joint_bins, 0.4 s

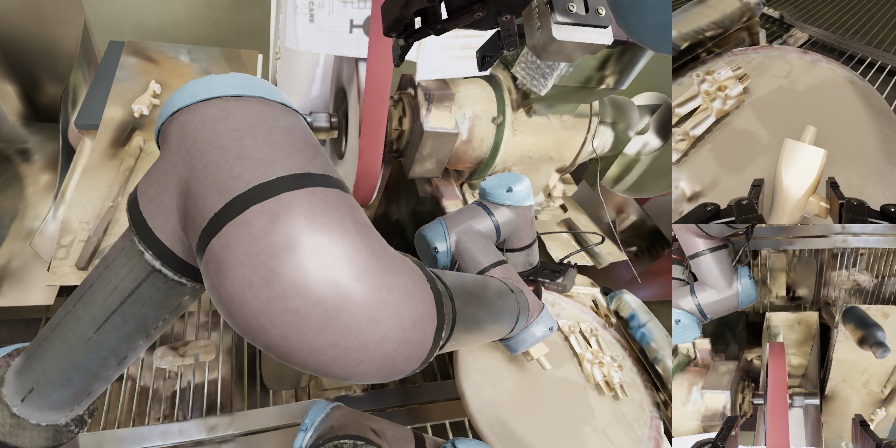R joints 67 -125 95 -86 -78 -21, 353 -174 534, 48 2 -87, -3 100 0, 88. L joints 19 -49 84 -139 -124 247, 231 -482 78, -46 -36 -81, -62 78 0, 52. Camera -6 5 722, 60 -20 -77, -12 -98 15

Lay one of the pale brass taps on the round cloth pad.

128 128 128 128 128 128 255 127 141 104 150 125 146 34
